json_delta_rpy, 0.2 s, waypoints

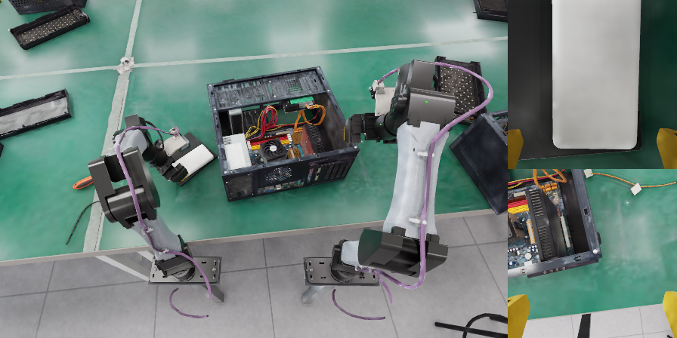R 273 -275 302, 46 1 -89, 1 -100 -1, 93. L 336 293 58, 27 -30 -91, -75 -67 0, 92. Camera -164 1 876, 50 3 -86, 1 -100 -3

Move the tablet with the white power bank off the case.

{"right": {"position": {"x": -0.1, "y": 0.0, "z": 0.1}}, "left": {"position": {"x": 5.4, "y": -6.5, "z": -14.3}, "rotation": {"roll": -1.9, "pitch": -1.7, "yaw": -2.0}, "grip": 1.00}}
